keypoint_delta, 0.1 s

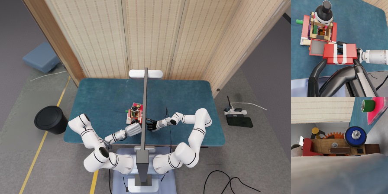R 5 1173 518, -74 -1 67, -1 100 0, 62, tips -29 85 133, -42 135 149, -35 73 84, -48 74 69, -61 80 56. L -42 1026 435, 35 80 49, 92 -38 -3, 61, tips 33 82 125, 52 136 140, 44 73 82, 57 75 69, 70 80 55. Camera 1303, 1 84 54, 100 -1 0

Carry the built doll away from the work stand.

R500500500500505499500496499 L500517512431523518510478515t500500500i500500500
